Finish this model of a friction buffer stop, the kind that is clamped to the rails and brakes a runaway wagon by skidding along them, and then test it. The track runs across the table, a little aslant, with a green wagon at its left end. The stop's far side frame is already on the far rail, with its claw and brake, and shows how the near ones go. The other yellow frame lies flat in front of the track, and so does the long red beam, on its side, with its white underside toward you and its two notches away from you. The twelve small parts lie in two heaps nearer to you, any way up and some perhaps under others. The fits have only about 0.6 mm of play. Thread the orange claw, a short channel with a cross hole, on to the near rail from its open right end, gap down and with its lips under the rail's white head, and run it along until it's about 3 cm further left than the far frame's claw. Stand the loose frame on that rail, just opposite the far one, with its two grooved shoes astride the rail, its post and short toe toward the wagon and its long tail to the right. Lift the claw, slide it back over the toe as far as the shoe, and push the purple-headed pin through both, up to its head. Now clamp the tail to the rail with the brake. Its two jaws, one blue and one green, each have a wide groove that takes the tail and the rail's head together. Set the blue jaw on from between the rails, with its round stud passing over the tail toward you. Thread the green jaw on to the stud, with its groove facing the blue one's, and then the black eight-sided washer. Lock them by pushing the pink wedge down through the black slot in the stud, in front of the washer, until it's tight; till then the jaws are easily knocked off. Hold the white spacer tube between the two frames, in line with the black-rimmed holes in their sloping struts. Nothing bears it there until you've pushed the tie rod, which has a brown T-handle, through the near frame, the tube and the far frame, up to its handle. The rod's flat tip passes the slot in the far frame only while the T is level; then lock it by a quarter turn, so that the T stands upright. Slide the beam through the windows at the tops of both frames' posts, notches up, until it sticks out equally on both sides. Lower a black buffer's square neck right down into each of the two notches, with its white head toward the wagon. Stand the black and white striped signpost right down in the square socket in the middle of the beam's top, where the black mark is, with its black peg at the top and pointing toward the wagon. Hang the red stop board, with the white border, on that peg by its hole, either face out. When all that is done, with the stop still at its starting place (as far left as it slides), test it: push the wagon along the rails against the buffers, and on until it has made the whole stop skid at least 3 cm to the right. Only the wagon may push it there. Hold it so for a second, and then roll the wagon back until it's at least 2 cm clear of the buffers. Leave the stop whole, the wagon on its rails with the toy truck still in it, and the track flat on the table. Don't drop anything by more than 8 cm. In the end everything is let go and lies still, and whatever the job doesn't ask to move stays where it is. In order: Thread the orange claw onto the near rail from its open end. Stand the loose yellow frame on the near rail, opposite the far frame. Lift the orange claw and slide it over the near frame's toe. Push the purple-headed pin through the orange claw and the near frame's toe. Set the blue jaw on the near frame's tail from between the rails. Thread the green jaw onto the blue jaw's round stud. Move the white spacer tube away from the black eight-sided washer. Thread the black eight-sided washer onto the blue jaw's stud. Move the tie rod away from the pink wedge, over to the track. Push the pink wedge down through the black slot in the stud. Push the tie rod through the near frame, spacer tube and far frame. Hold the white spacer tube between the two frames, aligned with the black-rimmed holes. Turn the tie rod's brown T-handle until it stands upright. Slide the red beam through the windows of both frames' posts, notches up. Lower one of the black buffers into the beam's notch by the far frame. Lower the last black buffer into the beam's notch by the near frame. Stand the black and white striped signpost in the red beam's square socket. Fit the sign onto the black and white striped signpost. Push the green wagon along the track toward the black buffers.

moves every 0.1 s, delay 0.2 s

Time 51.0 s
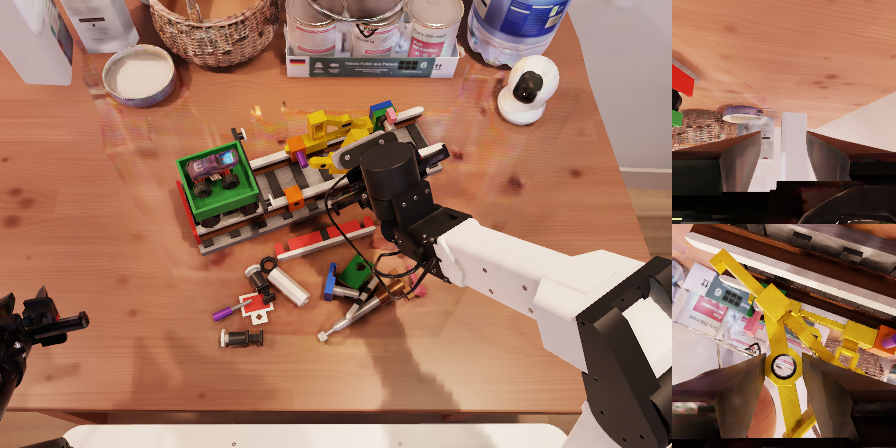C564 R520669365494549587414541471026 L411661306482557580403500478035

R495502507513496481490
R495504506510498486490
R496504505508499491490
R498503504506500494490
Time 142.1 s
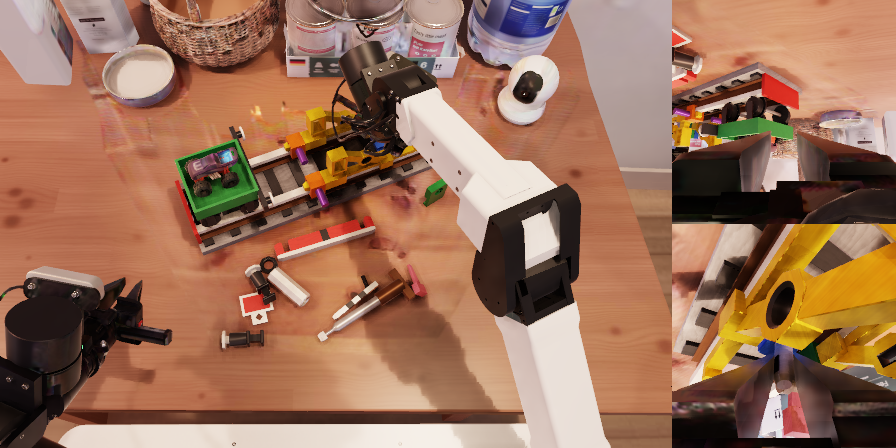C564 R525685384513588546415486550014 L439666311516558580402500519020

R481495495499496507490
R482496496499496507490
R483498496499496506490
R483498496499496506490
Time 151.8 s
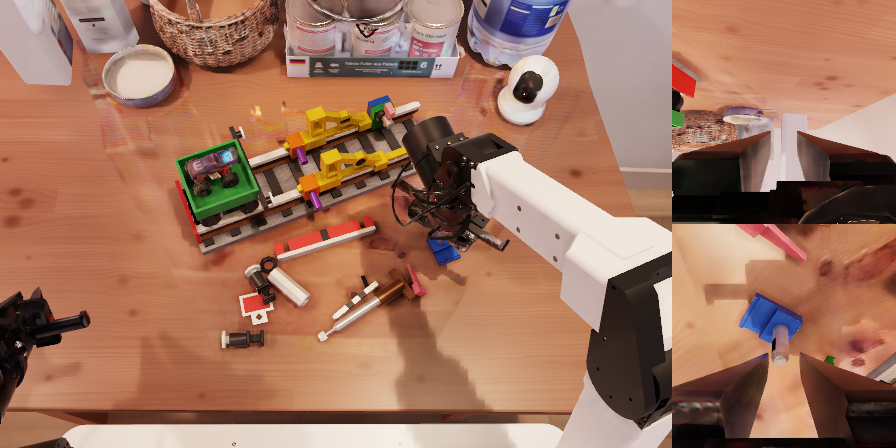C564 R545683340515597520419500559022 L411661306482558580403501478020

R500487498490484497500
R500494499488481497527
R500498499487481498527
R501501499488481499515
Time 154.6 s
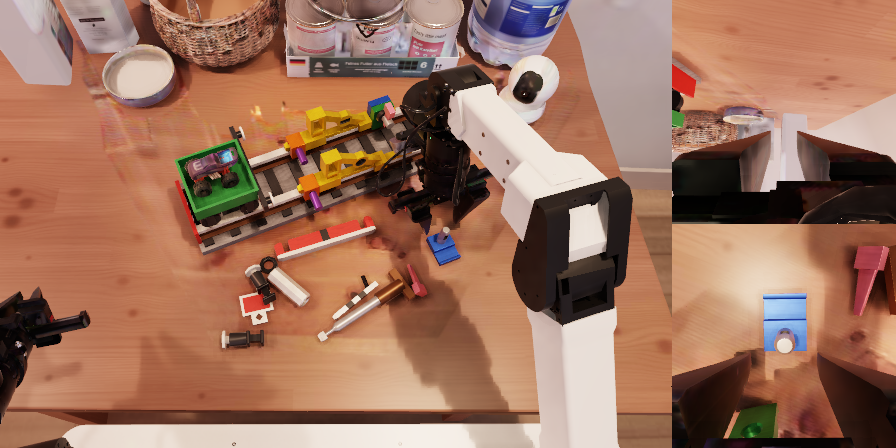C564 R545689344511597477407502464049 L411661306482558580403501478020

hold
hold
hold
R501506499499499500500
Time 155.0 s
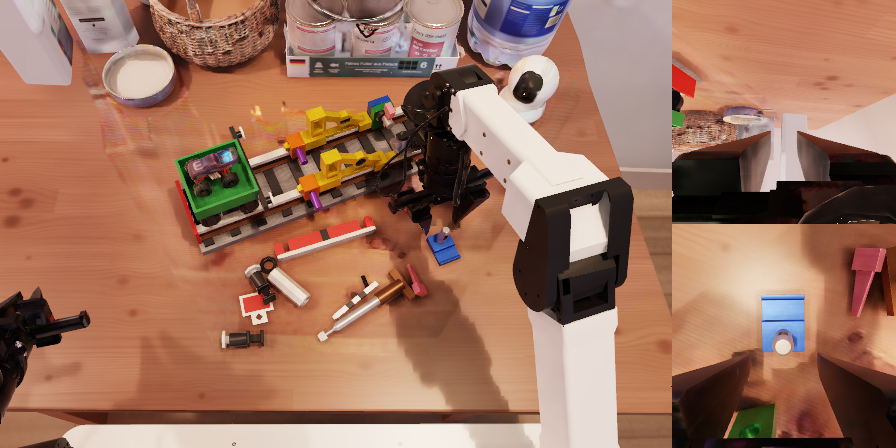C564 R545689344510597477407500463049 L411661306482558580403501478020

R502512499
R502514499
R501513499
R501512498
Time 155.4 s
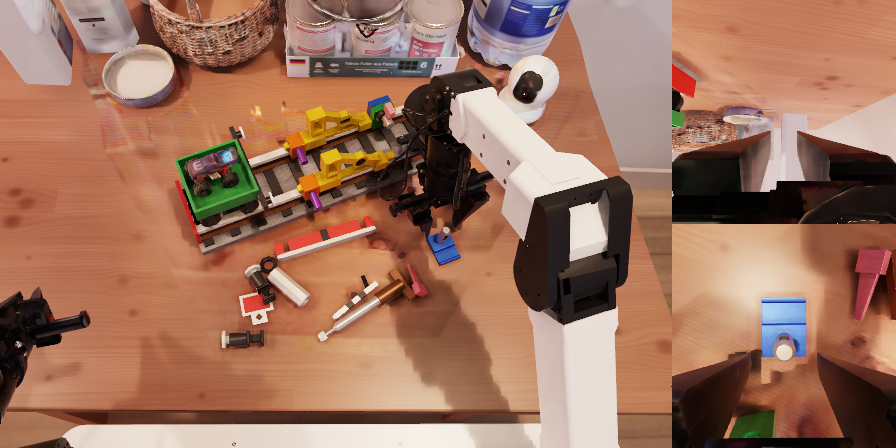C564 R546691343510597476407500463049 L411661306482558580403501478020

R501511498
R500506500500499500474
R500502501500499500474
R500501501500500500486
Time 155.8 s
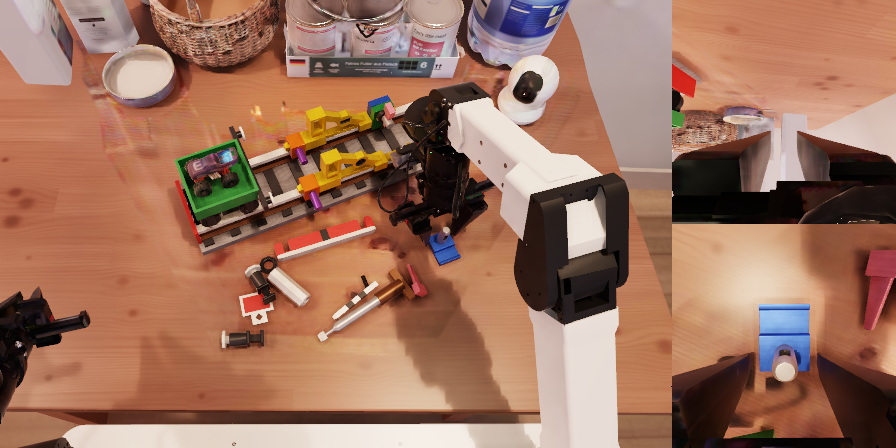C564 R546695342510596475407500463043 L411661306482558580403501478020

R500500501500500500488
R500500501500500500488
R500501501500500500488
R500493500
R499486499
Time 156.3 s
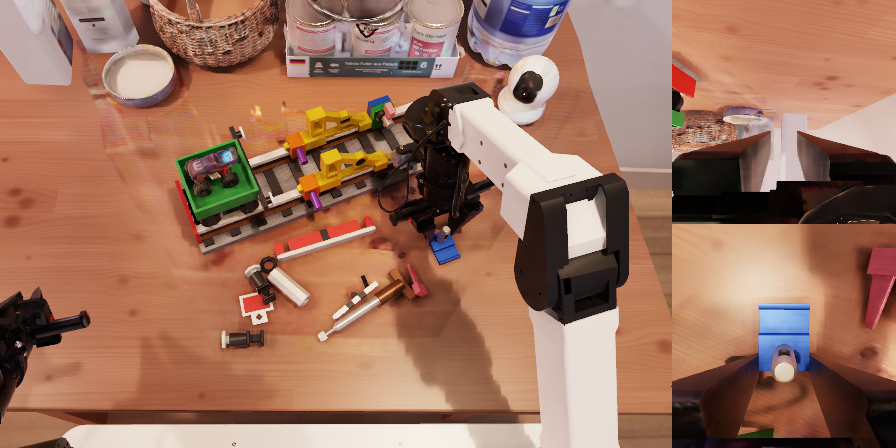C564 R546696342510597476407500462035 L411661306482558580403501478020

R500480498
R500476497
R500478497
R500483496
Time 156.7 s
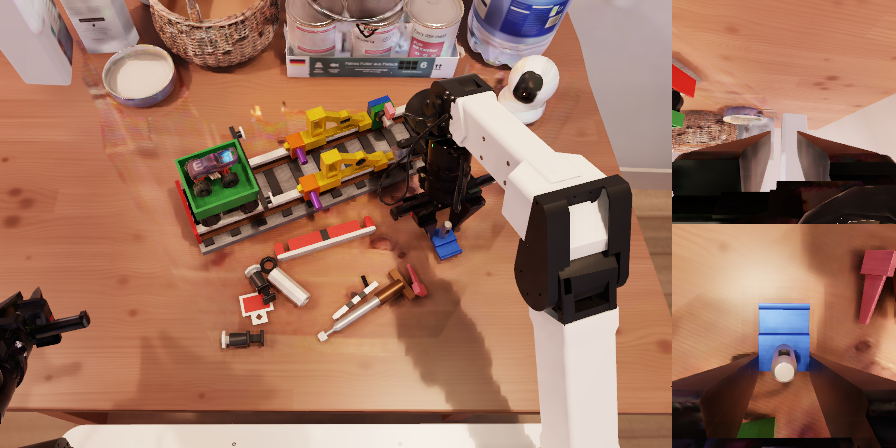C564 R546691343510597476407500462035 L411661306482558580403501478020

R499491496
R499495497
R499496498
R499496498
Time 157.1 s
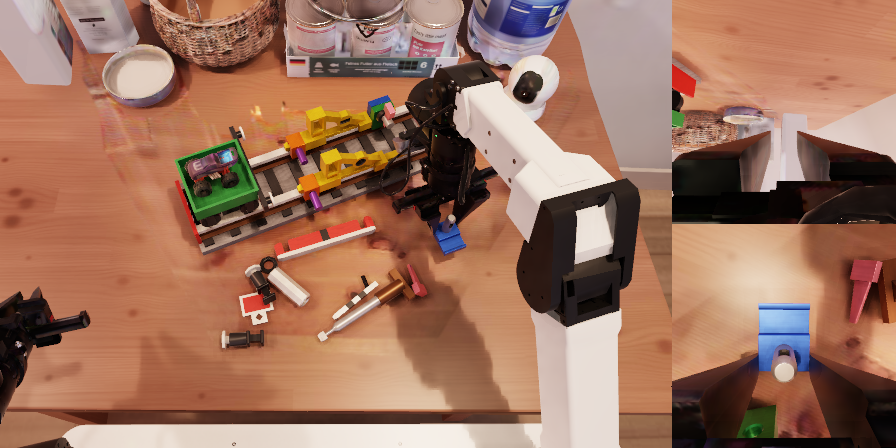C564 R546687343510596475407500462035 L411661306482558580403501478020

R499496499
R499498499
hold
hold
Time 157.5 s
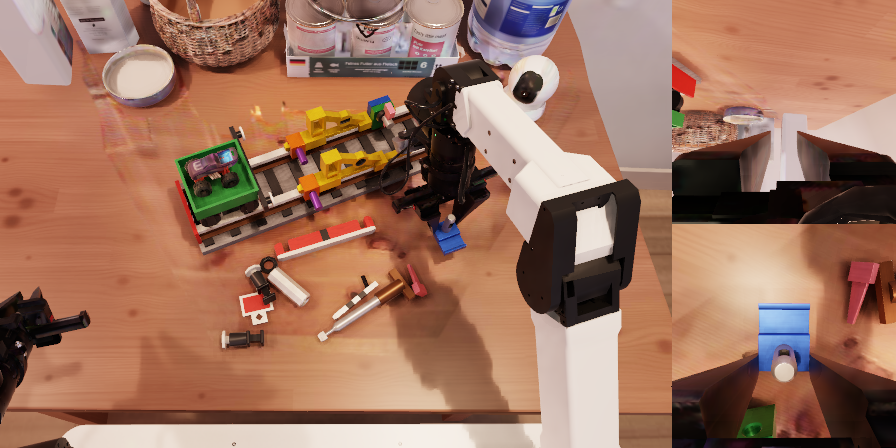C564 R546686342510596475408500462035 L411661306482558580403501478020

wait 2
L505495503500501500500
L511490507
L519489513497507501500
L524490517495513501500
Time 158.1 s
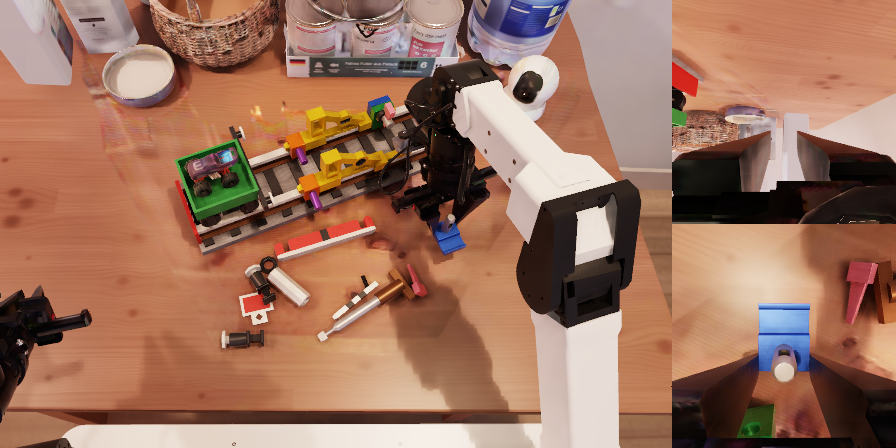C564 R546686342510596475407500462035 L413660307483558580402500479020

L528492520495516501500
L531493521497518502500
L523495516498513502500
L524496516498512501514
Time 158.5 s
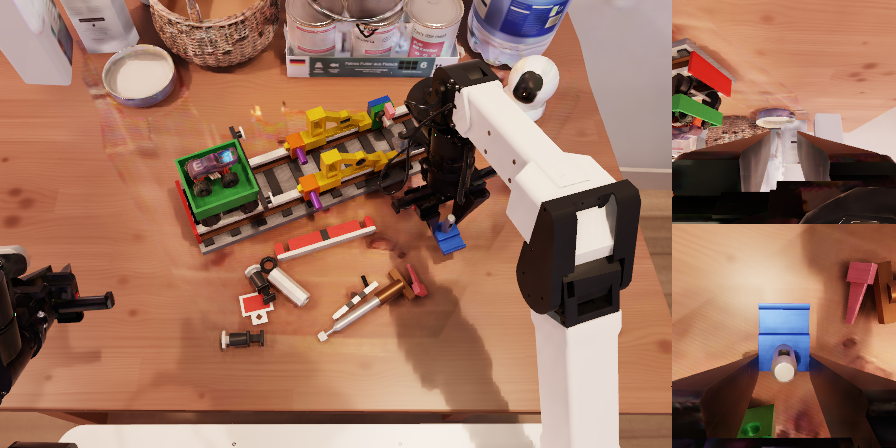C564 R546686342510596475407500462035 L422657313495563577400498495020

L528496519498514501514
L525496517498513501508
L526496518499514502500
L530497520498515502500
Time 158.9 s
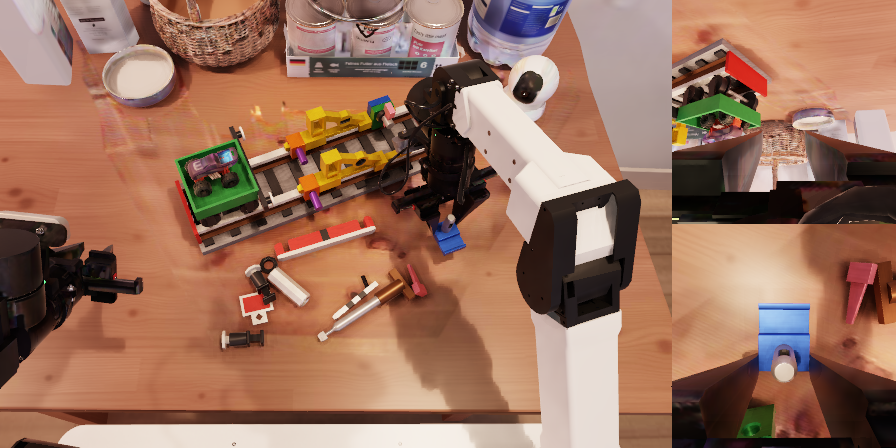C564 R546686342510596475407500462035 L432656320507566575401497512033

L527498518498514501500
L528498518499514501500
L531499519499515501500
L529499518499514501500
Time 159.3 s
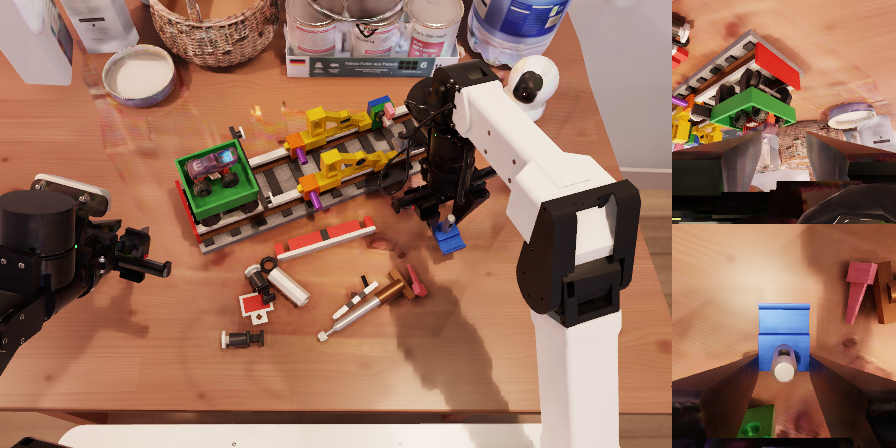C564 R546686342510596475407500462035 L442655326518569570404496529034

L528499518499514501500
L531500520498515501500
L529501517498514501500
L529502517499515500500
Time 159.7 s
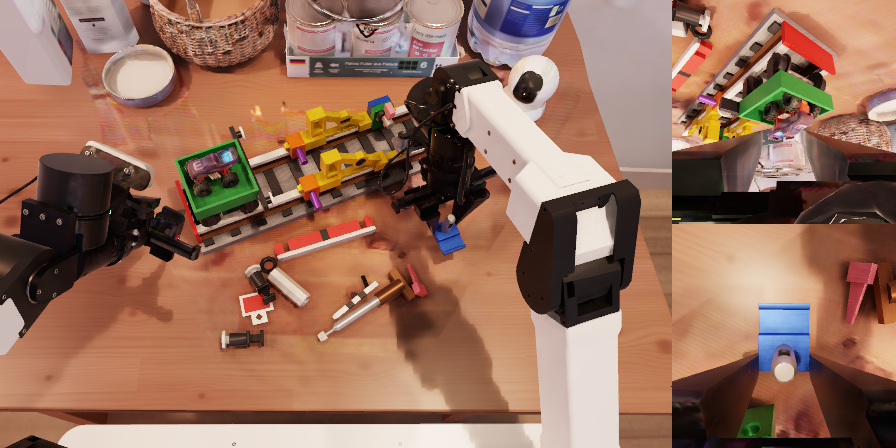C564 R546686342510596475407500462035 L453655334529572564411496545034

L531503519499516500500
L530503517499515501500
L530504516498515501500
L531505518498516501500
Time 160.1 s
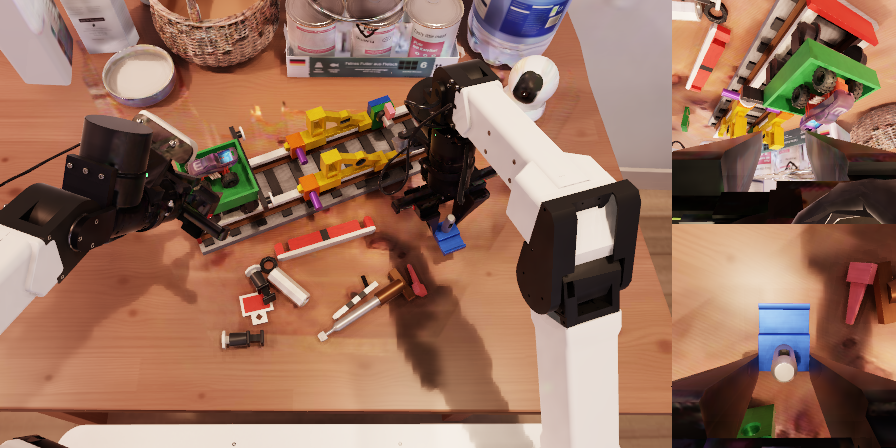C564 R546686342510596475407500462035 L464656341539573556420497560034

L528507515498515500500
L529508514498515500500
L531509516498516501500
L529509513497515501500
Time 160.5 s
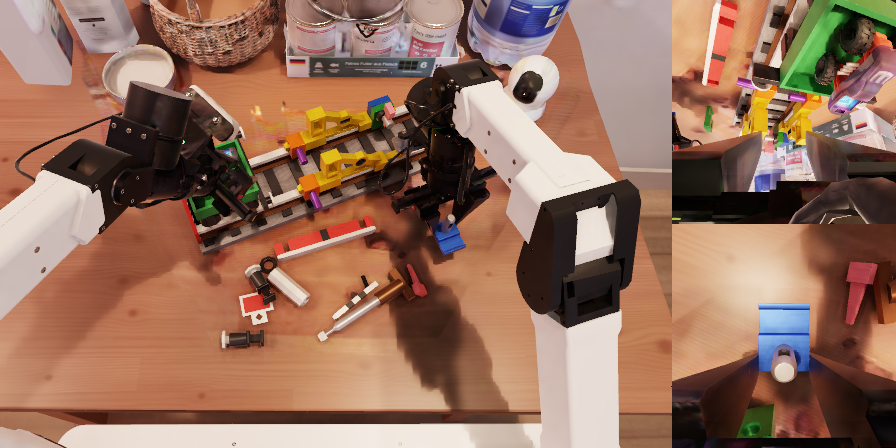C564 R546686342510596475407500462035 L475658348547574547432497573034

L528511512497515500500
L528512513497515500500
L526513511497514500500
L516510504498510500500
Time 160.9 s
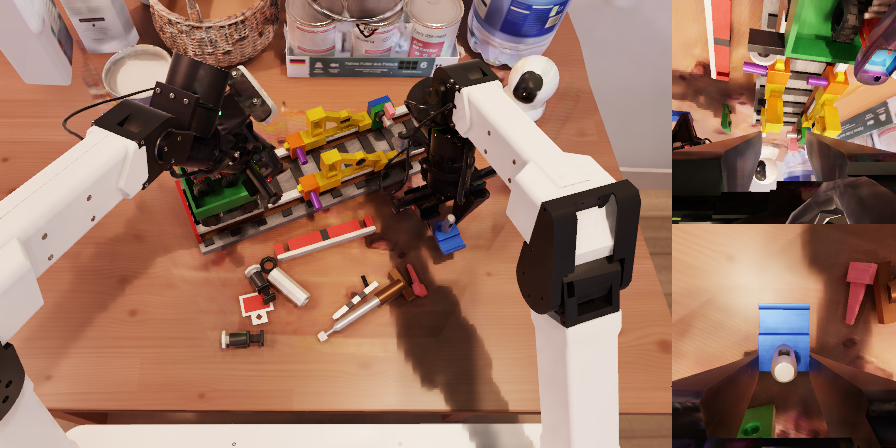C564 R546686342510596475407500462035 L485660355554576536446498584034

L512509502499507500500
L513510504499505500500
L514511504498505500500
L512510503498504500500
